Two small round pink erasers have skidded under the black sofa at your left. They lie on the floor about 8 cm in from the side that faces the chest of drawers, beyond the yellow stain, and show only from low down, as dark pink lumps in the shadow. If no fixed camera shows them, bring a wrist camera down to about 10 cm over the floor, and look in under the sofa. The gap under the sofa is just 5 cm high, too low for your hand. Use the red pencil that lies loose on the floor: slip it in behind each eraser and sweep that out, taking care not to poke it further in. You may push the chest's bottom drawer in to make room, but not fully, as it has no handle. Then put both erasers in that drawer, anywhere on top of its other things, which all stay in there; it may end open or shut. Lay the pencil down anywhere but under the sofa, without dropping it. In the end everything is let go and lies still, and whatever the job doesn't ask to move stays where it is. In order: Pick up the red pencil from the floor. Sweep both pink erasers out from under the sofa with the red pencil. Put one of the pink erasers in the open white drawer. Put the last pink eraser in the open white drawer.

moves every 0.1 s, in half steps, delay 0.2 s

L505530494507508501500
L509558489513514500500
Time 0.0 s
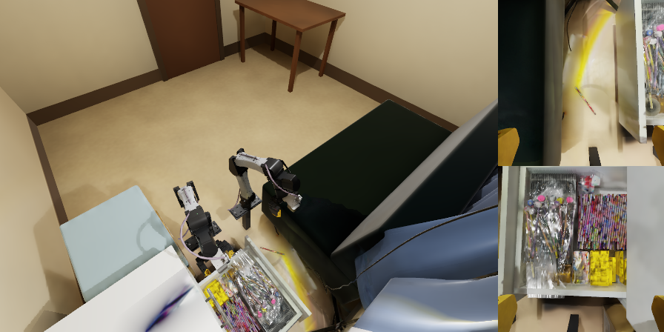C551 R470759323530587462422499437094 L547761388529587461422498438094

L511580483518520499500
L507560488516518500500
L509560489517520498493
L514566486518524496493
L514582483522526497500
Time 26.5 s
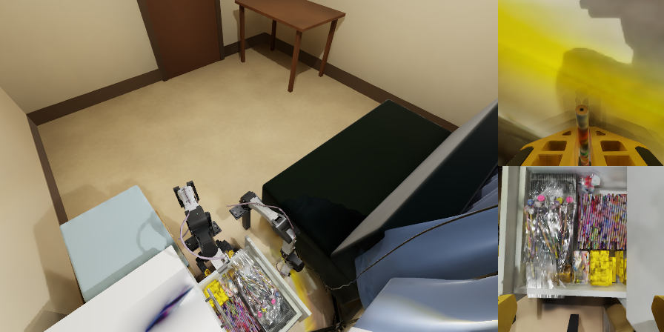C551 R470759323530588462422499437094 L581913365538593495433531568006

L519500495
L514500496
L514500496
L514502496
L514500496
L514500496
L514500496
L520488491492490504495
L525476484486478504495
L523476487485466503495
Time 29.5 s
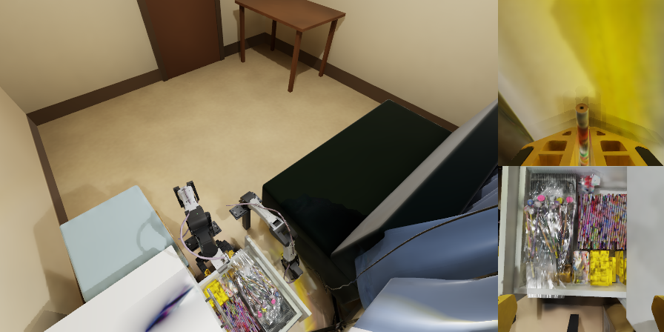C551 R470759323530588462422499437094 L570913371527593526407532481006

L463464453489494494495
L472464452488494496495
L489464456487494497495
L493464454487494497495
L495464455487496497495
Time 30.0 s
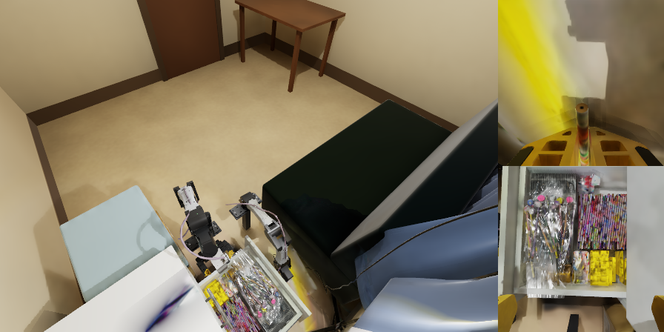C551 R470759323530588462422499437094 L559913370529592528408535481006

L492464453487498497495
L494466452487498497495
L497466452487498497495
L497466452487498497495
L496466451487498497495
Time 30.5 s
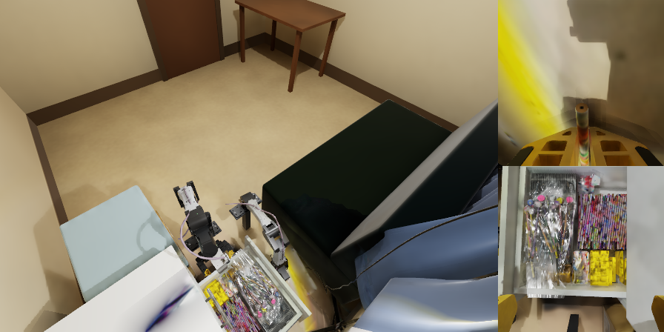C551 R470759323530588462422499437094 L555913369529592528408535480006

L499466453487498497495
L503466454487498497495
L509466456488498499495
L512466456488498499495
L512466456488498499495
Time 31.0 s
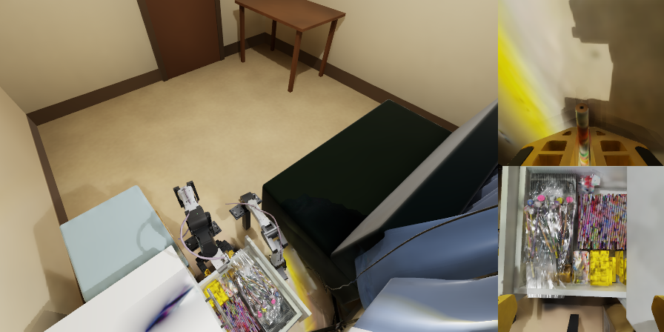C551 R470759323530588462422499437094 L553913368529591528409535480006

L513466454487498497495
L513466457487500497495
L515472468492500497495
L511484486
L504498498
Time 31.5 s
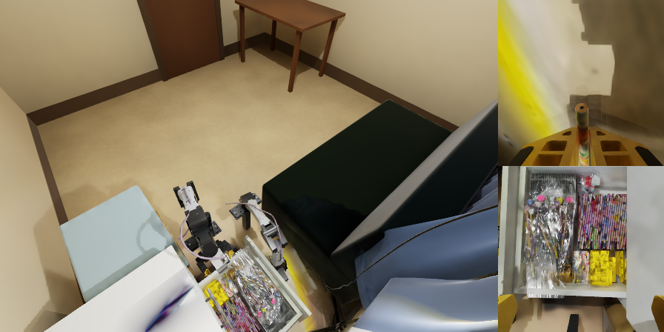C551 R470759323530588462422499437094 L554909363529593522409534477006

hold
hold
hold
hold
L502502504
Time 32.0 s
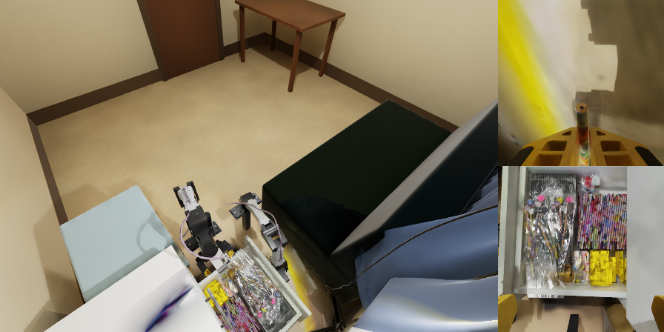C551 R470759323530588462422499437094 L554909362529593522409534477006

L501502506
L501504506
L501504506
L501502506
L499504507
L498504506
L498504506
L498504506
L498504506
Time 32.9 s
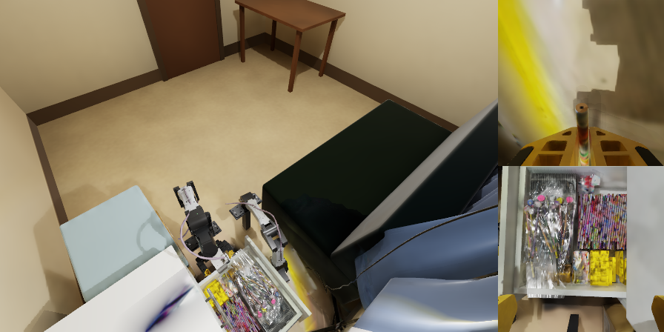C551 R470759323530588462422499437094 L555908362530593522409535477006

L498504506
L498504506
L509500495502514504495
L520498485504530508495
L530498472504544508495
L539500470503550510495
L541502474501552511495
L541506474501556511495
L537508473502556514495
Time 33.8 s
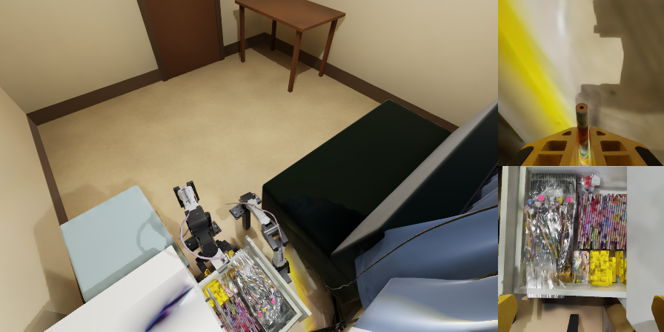C551 R470759323530588462422499437094 L560907358532593517406533498006

L534510470502558514495
L535510469502558514495
L535510469502560514495
L535510469502560514495
L533510468502560514495
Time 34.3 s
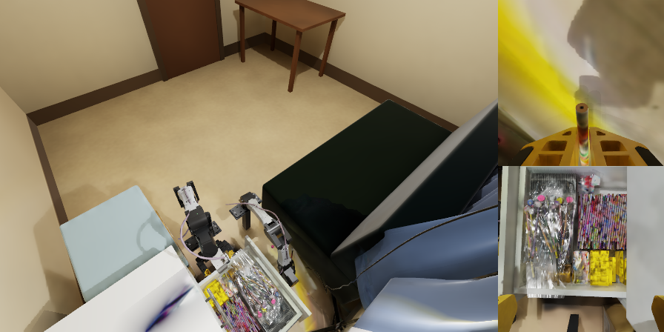C551 R470759323530588462422499437094 L569907353531595509408528529006

L532510469502558514495
L531510471502560514495
L530510472504560514495
L530510472504560514495
L529510470503560512495
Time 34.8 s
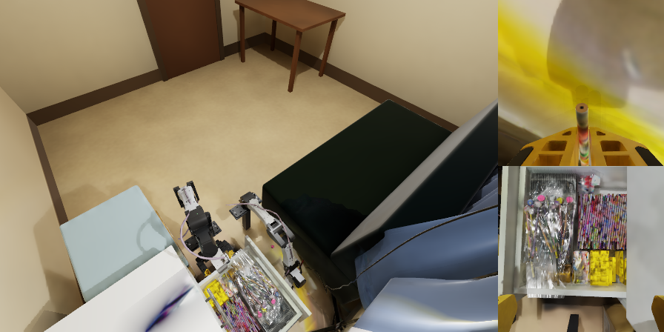C551 R470759323530588462422499437094 L577908346529596502421523557006

L530508468503560512495
L537512486501548511495
L543516501498538509495
L527516508498524509495
L522516515499516507495
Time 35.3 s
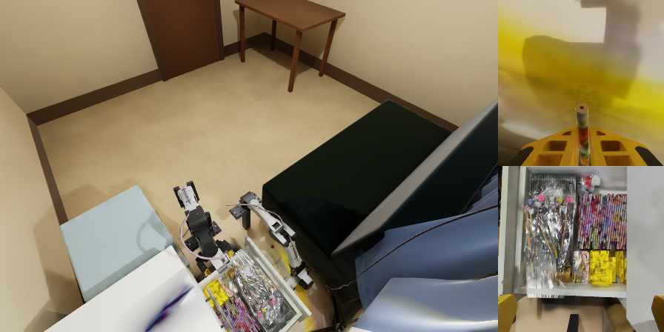C551 R470759323530588462422499437094 L586909342525597497441518578006

L519516512497512508495
L521516509495510506495
L521514512495506506495
L514512508495506506495
L506514505495506506495
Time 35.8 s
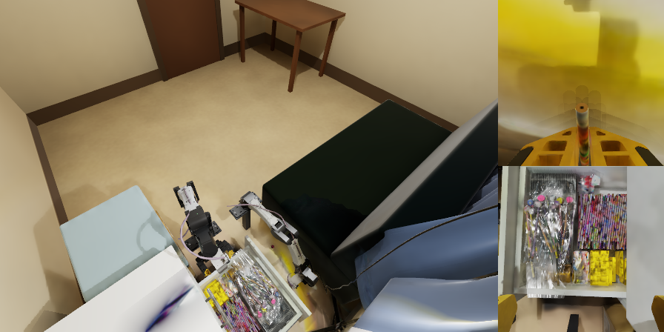C551 R470759323530588462422499437094 L592911346524597497444516581006

L504516501495506506495
L506518502498506506495
L506520505498504506495
L508518506496504505495
L505514504496504505495
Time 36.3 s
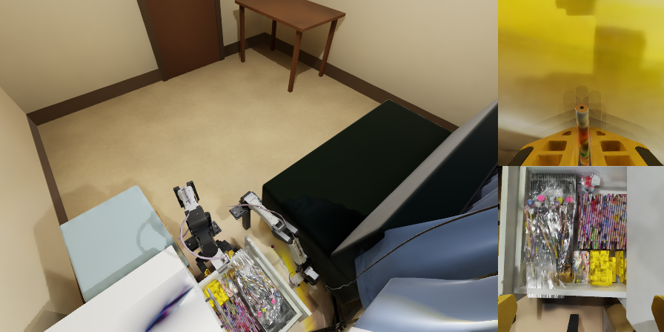C551 R470759323530588462422499437094 L593913347524597498445516582006

L500510503495504506495
L499510502495504506495
L496510502495504506495
L494510501497504508495
L493510502497502508495
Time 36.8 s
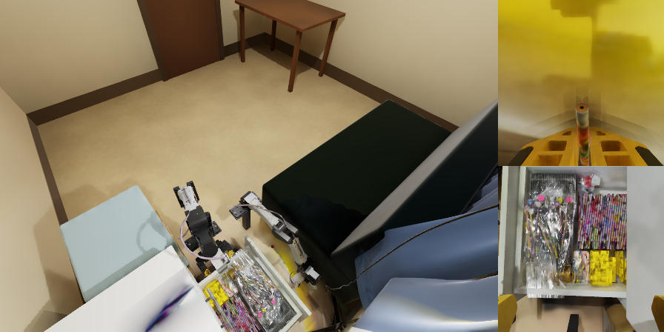C551 R470759323530588462422499437094 L595913347524597498445516582006

L494510501495502506495
L492510501496502505495
L489510501498502506495
L489510501498500506495
L489510501498500506495
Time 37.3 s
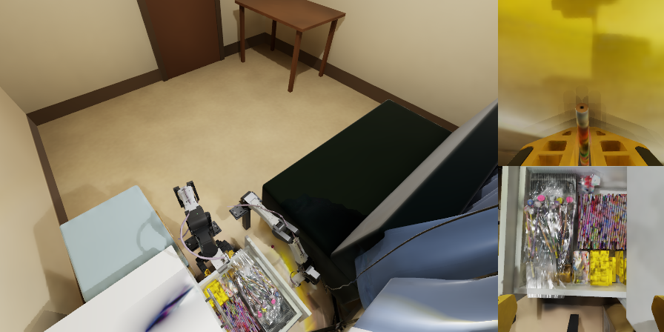C551 R470759323530588462422499437094 L595913348524597497446516582006

L490510500
L490510500
L495498496495488506495
L499486492492474507495
L499482492491466505495
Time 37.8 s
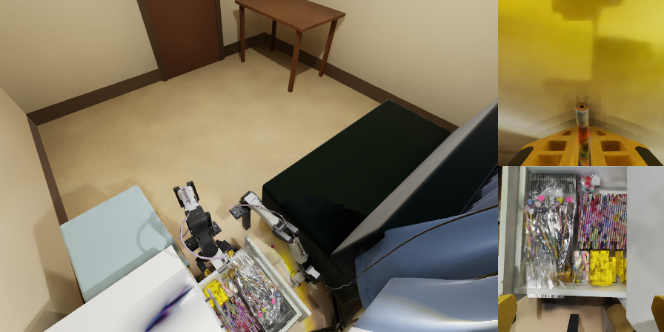C551 R470759323530588462422499437094 L595913348523597496446516582006

L499484494493460502495
L501480496496462499495
L505472494498466496495
L507472495498474493495
L506472499501482493495
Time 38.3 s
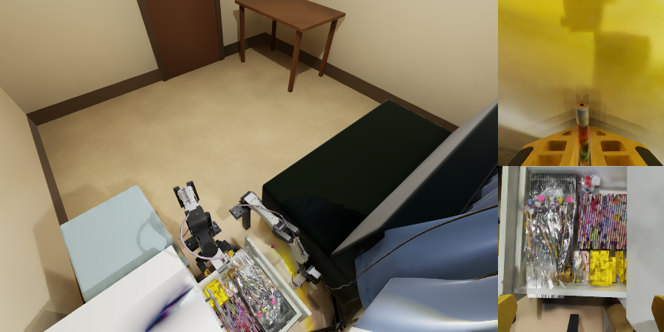C551 R470759323530588462422499437094 L594913347519598495432517571006

L503470502502488491495
L504466501502490491495
L506468502502492491495
L506466502502494491495
L505468504503492492495
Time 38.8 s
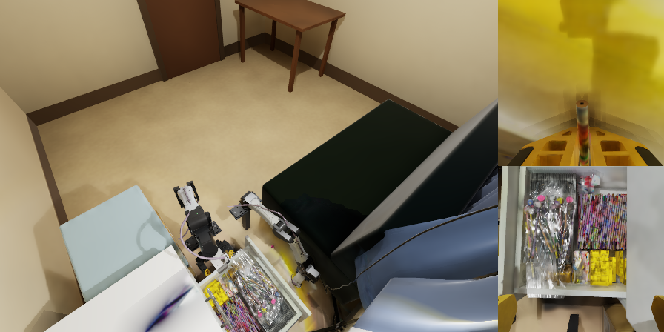C551 R470759323530588462422499437094 L592914349518598495428517567006

L505468507503490492495
L505468507503486490495
L503468510503482490495
L500468513505476491495
L500468513505474491495
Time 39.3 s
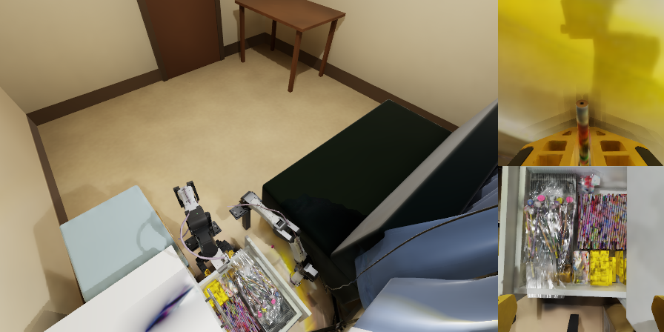C551 R470759323530588462422499437094 L589914352518598495426517565006

L497468513503470490495
L497468513504466488495
L495468516506460489495
L495468516504454488495
L496468515504452488495
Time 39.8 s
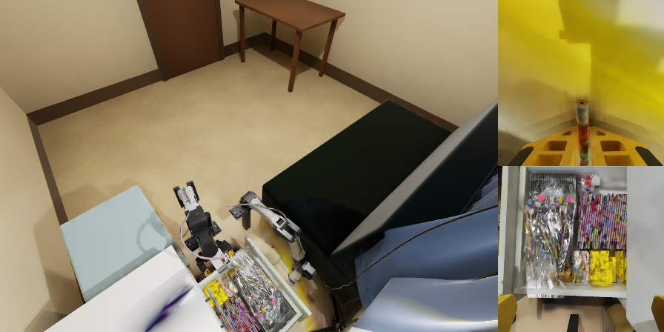C551 R470759323530588462422499437094 L585914356516599498416515553006

L497468513506448487495
L499468512506448487495
L498468509506446487495
L490470510507446488495
L481470511507446488495
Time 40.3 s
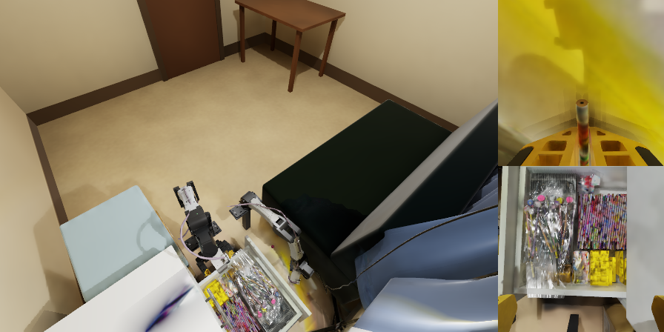C551 R470759323530588462422499437094 L581914359516599502405514527006

L475470509507446488495
L473470509507448488495
L472470503507448488495
L472470500507448488495
L471472498507448488495
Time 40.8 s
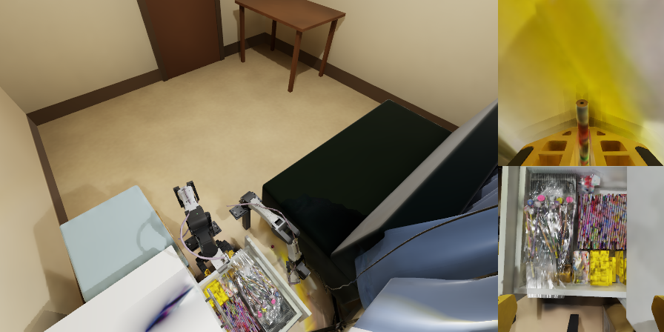C551 R470759323530588462422499437094 L574914361513599508401513497006

L471472495507450488495
L482472494507464488495
L487472490504472488495
L491472488504478488495
L490472490504482488495
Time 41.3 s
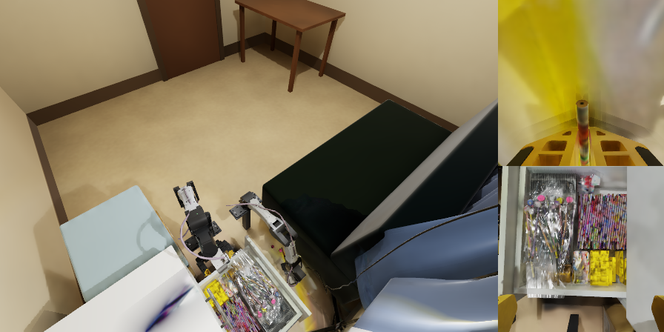C551 R470759323530588462422499437094 L567913361509599513405512472006

L489472489504486488495
L490472487504488488495
L491472485504490488495
L490472484504490488495
L493472487504494488495
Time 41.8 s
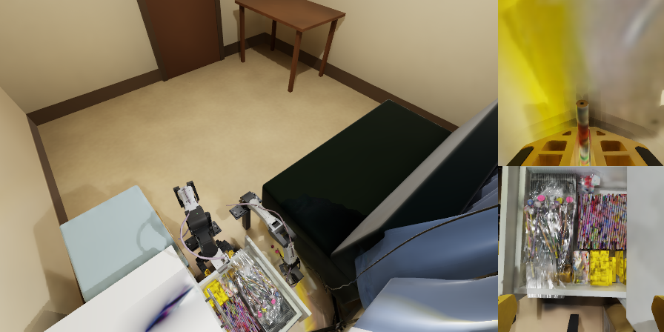C551 R470759323530588462422499437094 L563913361508599514408513462006

L499472489504496488495
L505472491504498488495
L507472491504500488495
L507472491506502489495
L507472491506502489495
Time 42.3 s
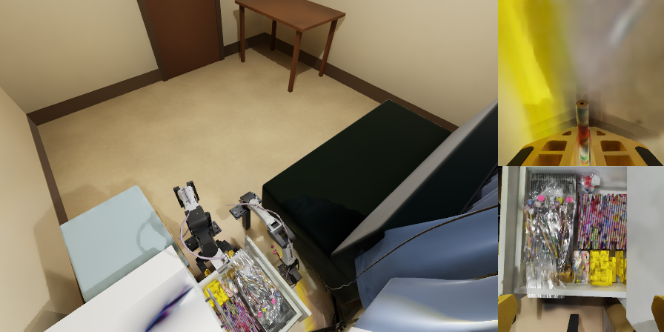C551 R470759323530588462422499437094 L561913360508599515410513458006

L513472490503502490495
L521474489500500487495
L528474487499500489495
L528478484499500489495
L523484487498500493495
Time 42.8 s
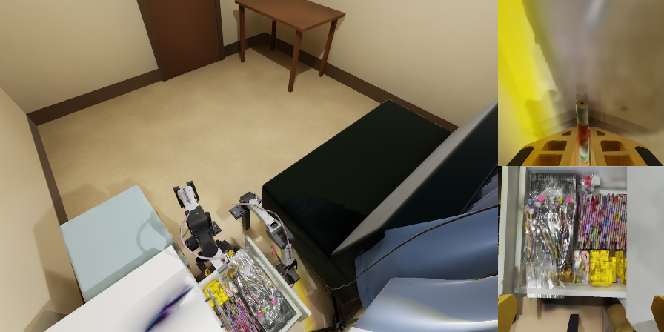C551 R470759323530588462422499437094 L559912361508598517410515460006

L515492491
L511496493
L507498491
L505498494
L502500497
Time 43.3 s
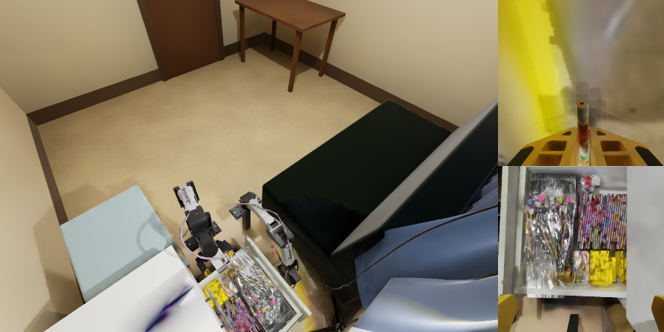C551 R470759323530588462422499437094 L561910359511598517410517460006

hold
hold
L502506501496510502495
L506512502492518504495
L505516507491524505495
L501518518491526511495
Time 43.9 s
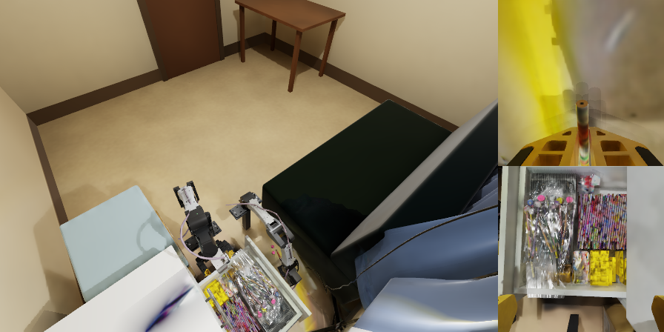C551 R470759323530588462422499437094 L563910357513598514409518462006

L499518520492528514495
L498518516492530514495
L493514512493524512495
L487514510497518510495
L485512509497512510495
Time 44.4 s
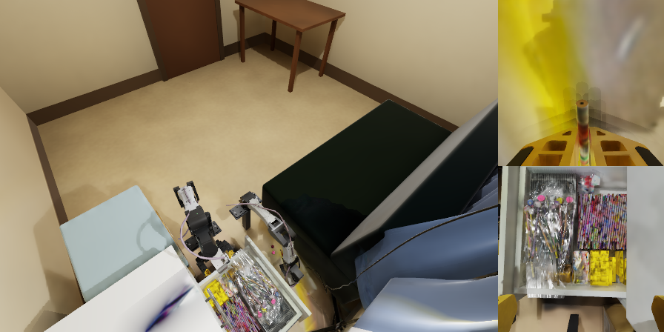C551 R470759323530588462422499437094 L566912359513599507404514474006

L487510510497506508495
L489510511497504508495
L489510511497504508495
L489512511498502506495
L490510510
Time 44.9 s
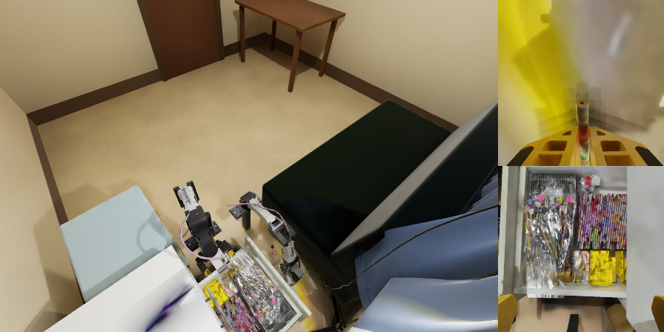C551 R470759323530588462422499437094 L566912359511599506403512478006

L489510507
L491508505
L492506504
L492506504
L493506505
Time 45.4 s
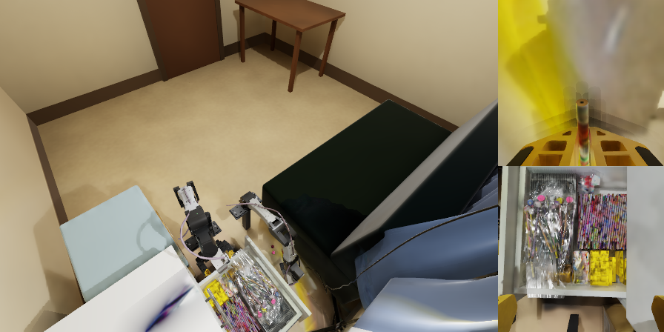C551 R470759323530588462422499437094 L565913359510599505403511480006

L495506503
L495506503500498503517
L495506503500498503517
L498504503502500501513
L501504506
L502504507
L502504507
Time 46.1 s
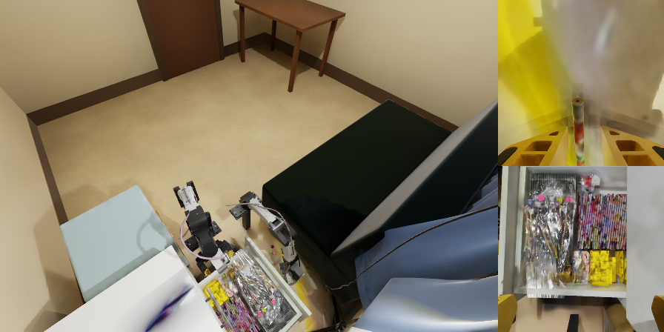C551 R470759323530588462422499437094 L564913359508600503403508479022

L491470521
L480436532503500500500
L468432544499498502510
L478438531491498498510
L480452528488498499505
L467464538490500503508
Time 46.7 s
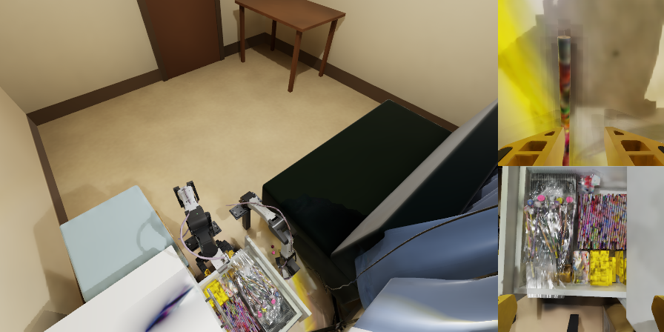C551 R470759323530588462422499437094 L556909369505600506402506479031

L463468537490500503508
L467468532490500503500
L484470510490502500500
L493470502490502500508
L497472498488502499508
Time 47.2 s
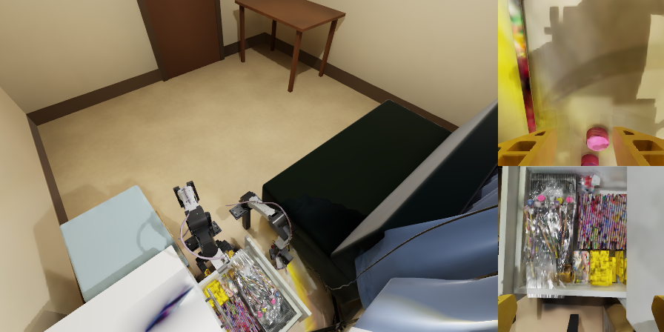C551 R470759323530588462422499437094 L546907382501600506403502476038

L496472499488502499500
L498474499490504500500
L502474494490504500500
L507476488490504497500
L508476486490504497500
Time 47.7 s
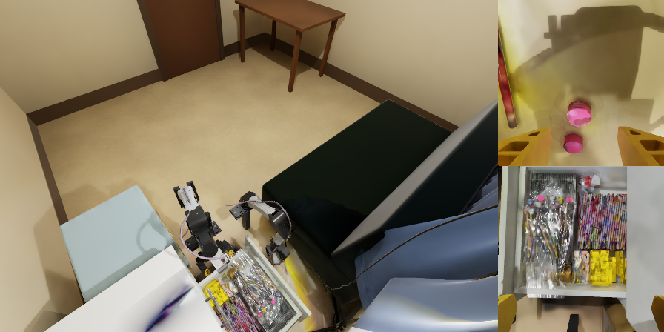C551 R470759323530588462422499437094 L541906387498600505403499475046

L507476488490504497500
L507476488490504497500
L510478485491506495500
L513478480491506495500
L516478477491506495500
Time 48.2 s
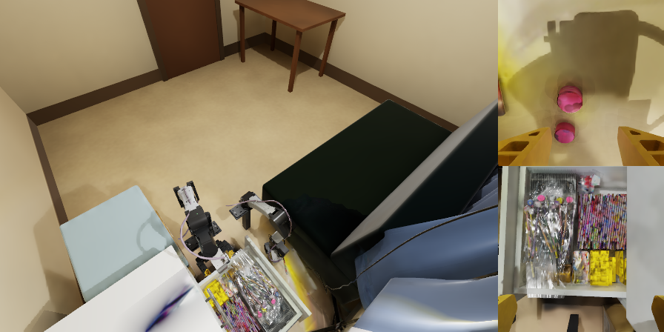C551 R470759323530588462422499437094 L539905390497600504403498474046

L518478474491506495500
L518478474491506495500
L520480475491506495500
L520480475491506495500
L517484478492504497500
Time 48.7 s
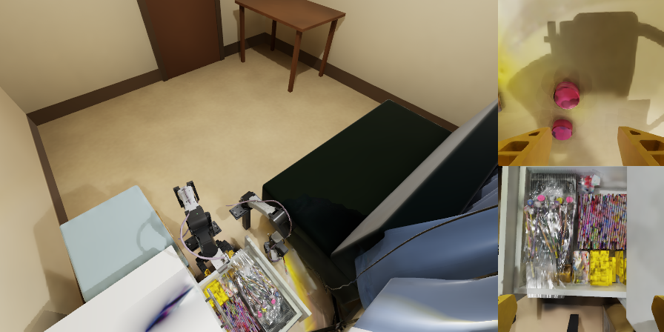C551 R470759323530588462422499437094 L539905390498600503403498475046

L510490487
L504496495
hold
hold
L503518502
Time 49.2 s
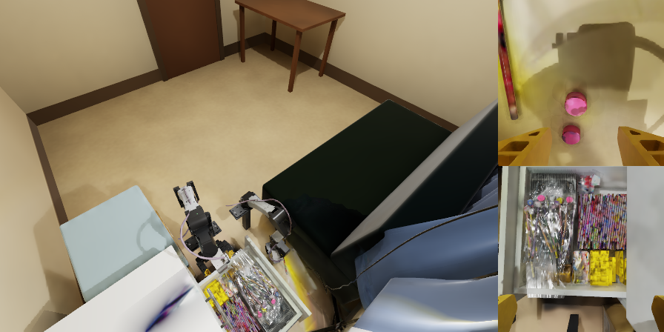C551 R470759323530588462422499437094 L541903387499600500403499477046

L505532504
L503542505
L493542512
L483542522506500505500
L485540519
L489540517
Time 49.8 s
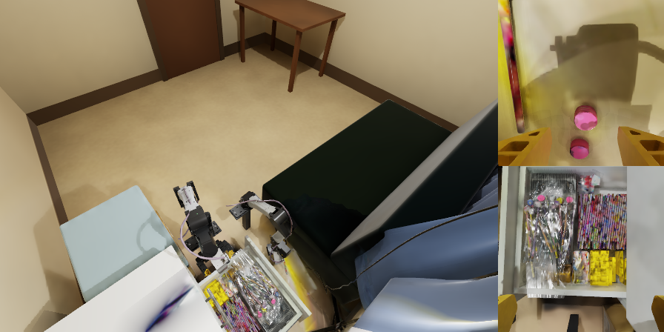C551 R470759323530588462422499437094 L543906386501600498403500477046

L489538517
L489538517
L489538517
L488536519
L486530517
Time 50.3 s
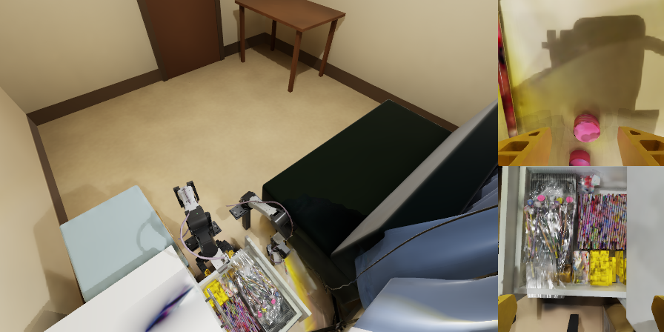C551 R470759323530588462422499437094 L544910386501600498403500477046

L486526517
L486522514
L485522516
L485522516
L485522516
L486516514
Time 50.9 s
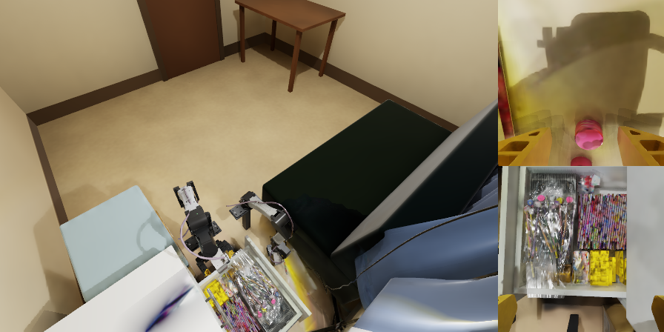C551 R470759323530588462422499437094 L544912386501600498403500477046

L494508508
hold
hold
hold
hold
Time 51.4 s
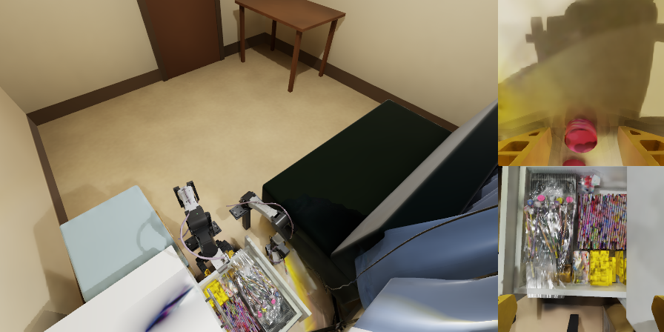C551 R470759323530588462422499437094 L542913388499600500403499477046

L499502502500500500464
L500500500500500500464
L499500502500500500483
L500500500500500500491
L500500500500500500491
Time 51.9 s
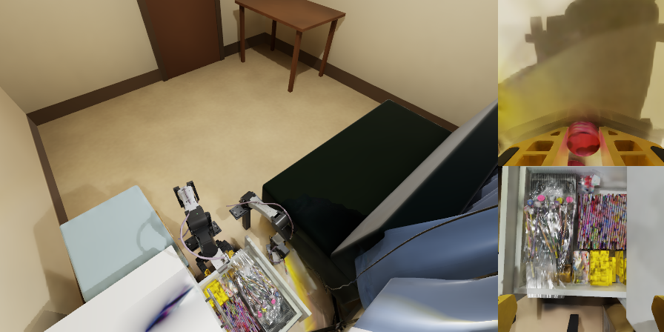C551 R470759323530588462422499437094 L542914388499600500403499477020

L500500500500500500491
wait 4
L500454497
L498408496
L506366477495500496490
L512352456491498493490
L513352442487496490490
L499356443489494494490
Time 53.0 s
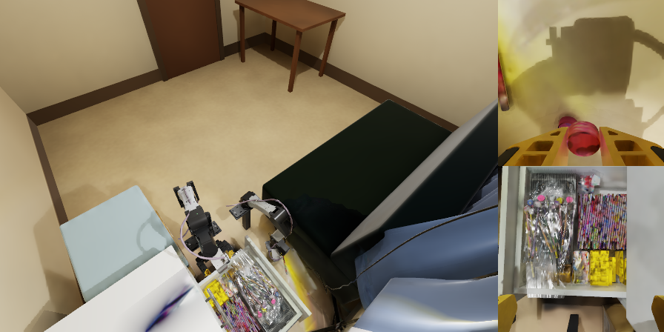C551 R470759323530588462422499437094 L542898388498600501403498477020

L493360444490492497490
L492360443488490496490
L492360443487490494490
L489358443485490496490
L490358441485490496490
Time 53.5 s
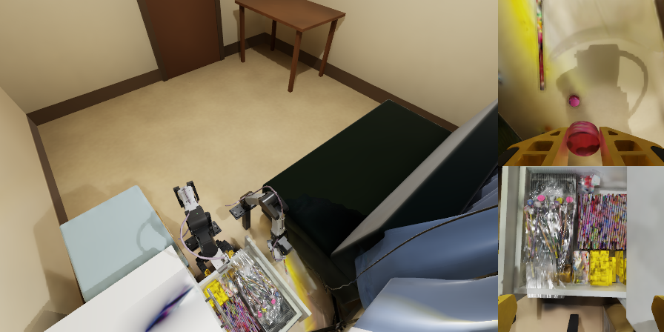C551 R470759323530588462422499437094 L541870379501600497403500475020

L496356433484490495490
L500352426482492494490
L499350428481492492490
L492356420481490492490
L485362412479490494490
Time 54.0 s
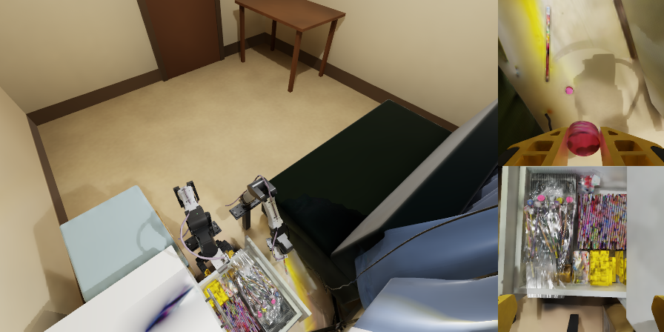C551 R470759323530588462422499437094 L539844371501600495404500472020

L476392407484492495490
L471418408487492497490
L467436413490492497490
L476462443494492501490
L474484446499492502490
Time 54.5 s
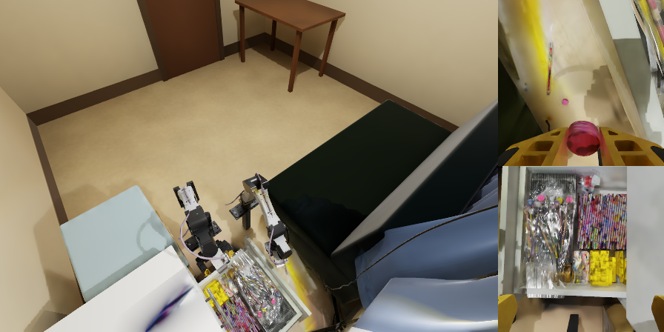C551 R470759323530588462422499437094 L535824353504599487404501471020

L470490438500492500490
L464490420498494499490
L470488441
L473490443498494499490
L470494438500494500490
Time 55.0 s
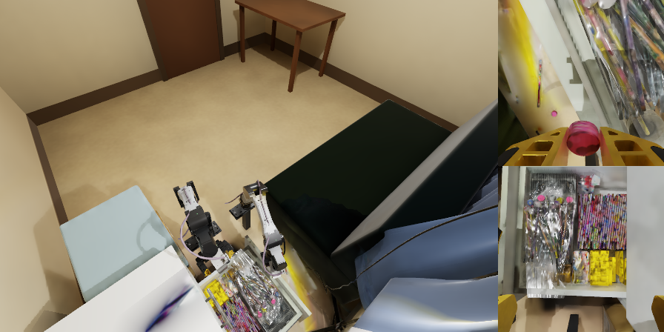C551 R470759323530588462422499437094 L528823340503599486404499471020

L467496423500494497490
L471496444
L476516453498494496490
L479534455500494497490
L478550450500494497490
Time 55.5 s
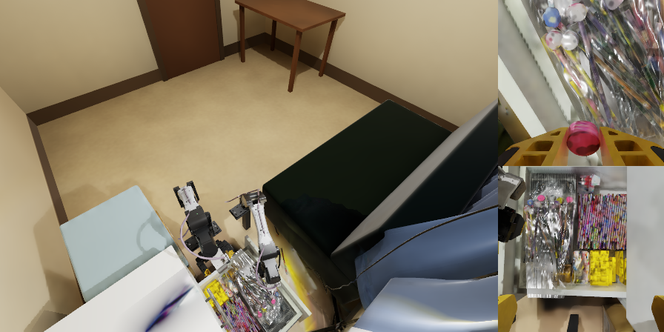C551 R470759323530588462422499437094 L522824329502599486404498471020

L481558460
L484552475
L493544487
L494542501502496497490
L493546509507496498490
